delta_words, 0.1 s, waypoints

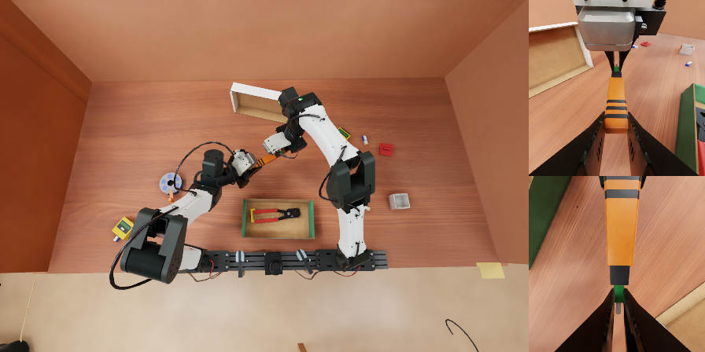R 72 786 346, -19 97 -12, -52 0 85, 11. L -29 782 285, 78 43 46, 51 0 -86, 25. Camera 878, 0 95 30, 100 0 0

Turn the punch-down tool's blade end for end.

R left 9 up 5 near 6 tipleft 1 close 11 L right 1 up 1 tipaway 1 close 25
